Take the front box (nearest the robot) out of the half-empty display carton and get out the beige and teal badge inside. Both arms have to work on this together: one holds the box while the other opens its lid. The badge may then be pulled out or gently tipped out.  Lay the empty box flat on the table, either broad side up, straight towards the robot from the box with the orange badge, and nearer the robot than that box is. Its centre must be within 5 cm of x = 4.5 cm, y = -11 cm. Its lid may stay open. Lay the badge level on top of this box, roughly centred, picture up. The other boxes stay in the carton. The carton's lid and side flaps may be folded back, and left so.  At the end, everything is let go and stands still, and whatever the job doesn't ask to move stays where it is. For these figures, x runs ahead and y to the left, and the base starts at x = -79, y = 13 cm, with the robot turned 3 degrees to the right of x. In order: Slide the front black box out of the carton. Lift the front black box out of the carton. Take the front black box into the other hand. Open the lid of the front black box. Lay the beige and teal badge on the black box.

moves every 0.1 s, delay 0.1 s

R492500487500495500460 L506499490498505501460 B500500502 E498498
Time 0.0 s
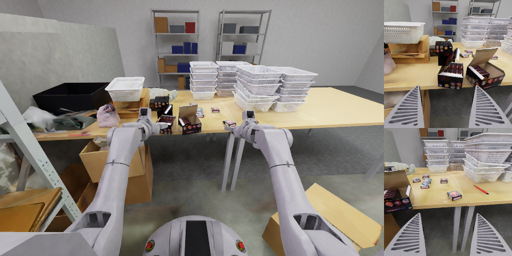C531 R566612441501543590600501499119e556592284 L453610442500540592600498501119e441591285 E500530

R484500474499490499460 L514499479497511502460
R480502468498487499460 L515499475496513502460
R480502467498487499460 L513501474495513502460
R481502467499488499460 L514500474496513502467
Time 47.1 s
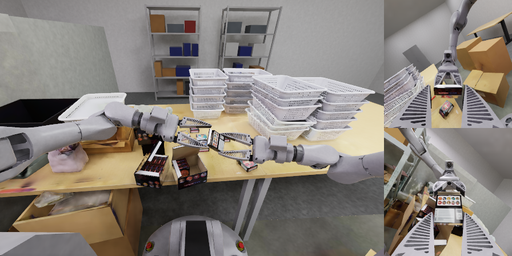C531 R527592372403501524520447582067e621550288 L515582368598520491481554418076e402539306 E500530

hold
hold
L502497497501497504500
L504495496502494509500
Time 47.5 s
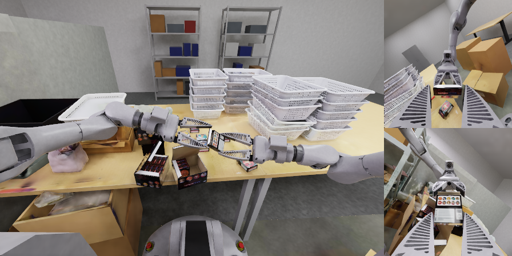C531 R527592372403501524520447582067e621550288 L516582368597521491481554418076e401537305 E500530

L502495495503492512500
L501494495503492512500
L501495494503493512500
L502495495504493512500
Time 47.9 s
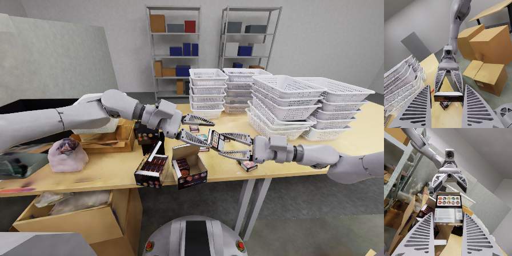C531 R527592372403501524520447582067e621550288 L518579366593537502481553417076e392528298 E500530

L501497498503495507495
L499499500501498503495
L498502501500499501494
L499502500500500500494e499505498
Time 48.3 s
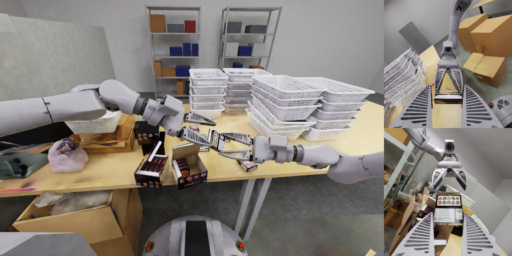C531 R527592372403501524520447582067e621550288 L518578365590542507481554418071e389524294 E500530

L499502499500500500494
L499506498500500501494
L499505499500500501494
L500504499500500501494
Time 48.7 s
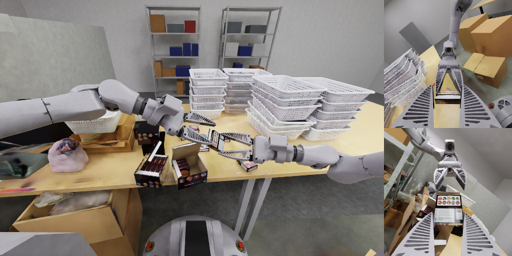C531 R527592372403501524520447582067e621550288 L518578365591542507482554418060e389525294 E500530

L500504500500500501494
L499503500500500501494
L499503499500500501494
L499503500500500501494
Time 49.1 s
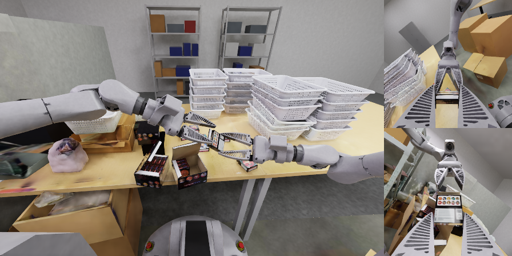C531 R527592372403501524520447582067e621550288 L518578365591542507482554418052e389525294 E500530

L500503500500500501494
L500503500500500501494
L500502499500500500494
L499502499500500500494
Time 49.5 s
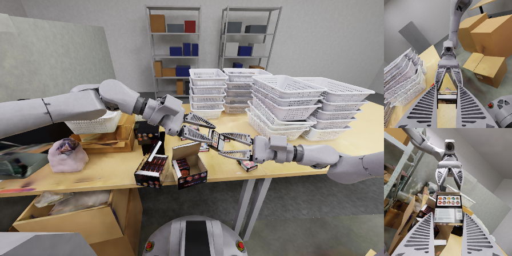C531 R527592372403501524520447582067e621550288 L518578365590542507481554418043e389525294 E500530

L499502500500500501494
L500502500
L500502500
L500502499
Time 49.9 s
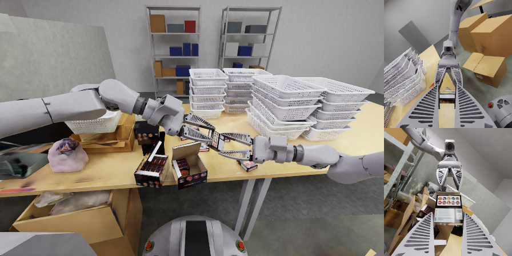C531 R527592372403501524520447582067e621550288 L518578366590542507481554418036e389525294 E500530

L500502499
L500502499
L497504501
L493505503
L492506505
L492506504
L494505503
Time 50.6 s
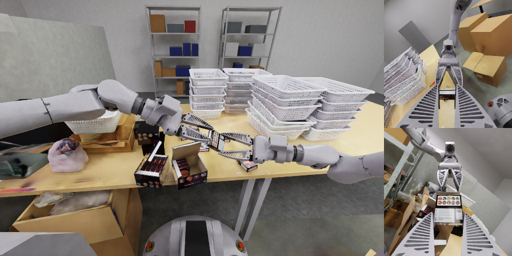C531 R527592372403501524520447582067e621550288 L516579367590542507481554418036e389525294 E500530

L494505502
L493506503
L493506503
L495505502
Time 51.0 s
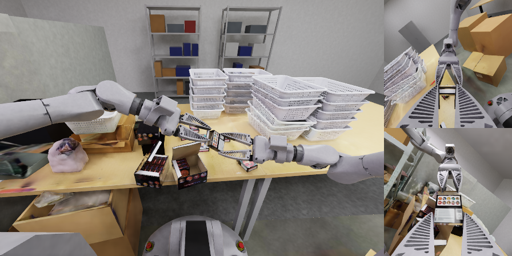C531 R527592372403501524520447582067e621550288 L514580368590542507481554418036e389525294 E500530

L498504501
L499504500
L499503499
L499503499
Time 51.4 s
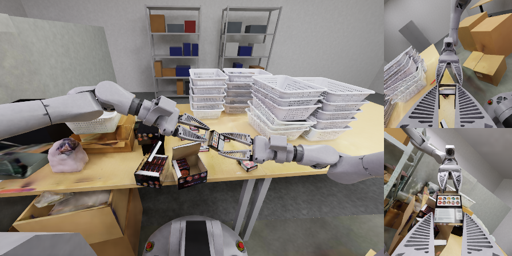C531 R527592372403501524520447582067e621550288 L513580368590542507481554418036e389525294 E500530

L499503499
L500503499
L500503499
L499503499
L499503499
L499503499
L500503499
L500503499
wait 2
L489493499
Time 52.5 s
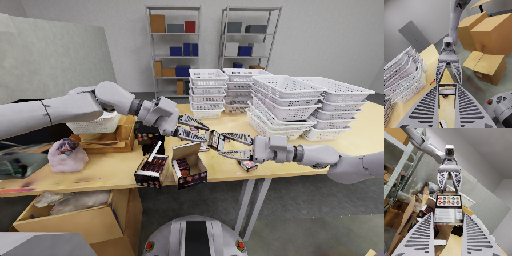C531 R527592372403501524520447582067e621550288 L513581368590543507481554418036e389525294 E500530

L479483498
R507507502494503496500 L475476499
R514515504489506492500 L475475499
R520516507488509490500e520479471 L485484500
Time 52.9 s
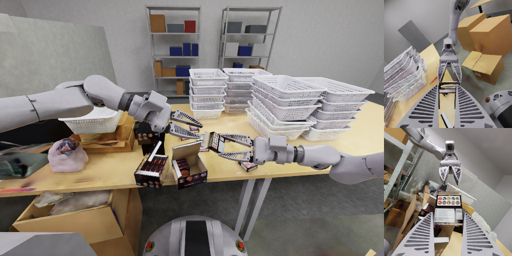C531 R529595371404506526520451585067e623547286 L505575367590543507481553418036e387523290 E500530

R520514508488509490500e517481470 L495492501
R522516507487510490500 L500497500
R521516507487509490500 L500497500
R521515508487509490500 L500497500
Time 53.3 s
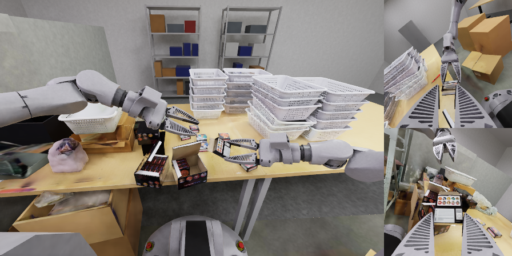C531 R536602373409525534524464590067e629540276 L503573367590543507481554418036e386521289 E500530

R520515508487509490500 L500497500
R520515507487509490500 L500497500
R520516506488509490500 L500498500
R519516505488508490500e502486497
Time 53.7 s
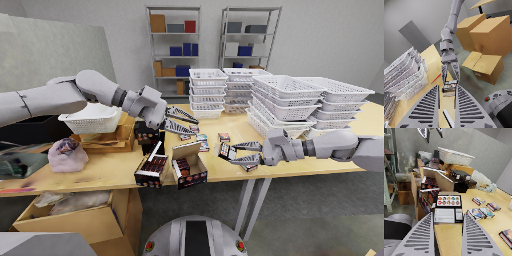C531 R544610376420546539532479592067e631534270 L503573367590543507481553418036e386521289 E500530

R519517504487508490500e501484503
R518506513488509490500
R516509510488509491500
R517515505487508491500 Le500505499
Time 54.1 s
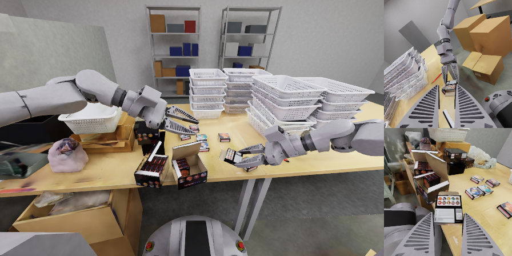C531 R551617377431562538540489591067e632530271 L503573367590543507481553418036e386521288 E500530

R517517504487508490500 Le500506499
R515516505487508490500 L500507498
R513514506487509490500e490474533 L500506499
R509514505489505489500e487473536 L500503500
